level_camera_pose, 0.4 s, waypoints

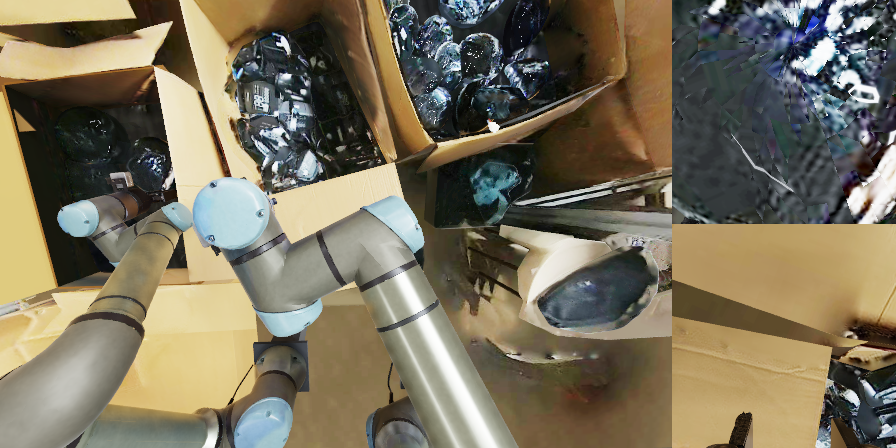R -162 585 -51, -19 98 -8, -42 -1 91, 45. L -569 905 -12, 1 98 20, 99 -3 10, 88. Camera 1089, 1 99 -13, 100 -1 0
R459646237481598492458499591045 L358726247501598520599497510088

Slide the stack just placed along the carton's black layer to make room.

R465644234480598494467499594045 L357726250501598520599497510088
